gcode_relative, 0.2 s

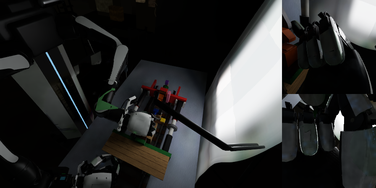R 428 -216 105, -7 100 -3, -97 -6 23, 0, tips 39 81 64, 39 57 67, 23 74 8, 39 72 -5, 53 72 -17. L 496 -21 108, 24 12 -96, 97 4 25, 47, tips 28 -109 74, 30 -36 77, 20 -74 9, 32 -73 -5, 47 -73 -20. Camera 619 -317 679, -32 60 -73, 88 47 0

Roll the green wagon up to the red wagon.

T1 G91 G1 X0.5 Y-2.5 Z0.0
T2 G91 G1 X0.2 Y3.8 Z-0.2 A0.4 B0.0 C0.2 S53.2
